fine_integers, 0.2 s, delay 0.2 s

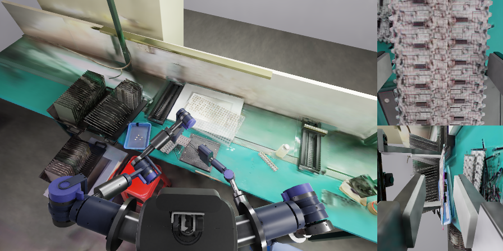R 487 -23 110, 70 69 -17, -9 -15 -98, 22. L 540 75 98, 6 9 -99, 86 -50 1, 76. Camera -119 6 1272, 54 0 -84, 3 -100 2
48699,-2313,10998,-16578,6474,-6130,2166,54013,7511,9843,-26807,-15437,-1452,7567

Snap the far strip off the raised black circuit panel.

48755,-2091,11169,-16584,6502,-6145,2178,53841,6948,10071,-26973,-15342,-1352,6200
